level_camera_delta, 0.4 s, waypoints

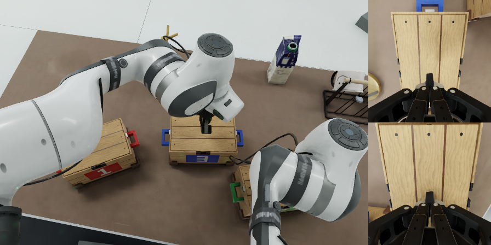R 279 747 180, 0 100 0, 12 0 -99, 2. L 57 705 348, 0 100 0, -1 0 -100, 1. Camera 880, -1 89 45, 100 1 0

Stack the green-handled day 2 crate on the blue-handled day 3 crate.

R519459504502451498569 L506502488500501500565
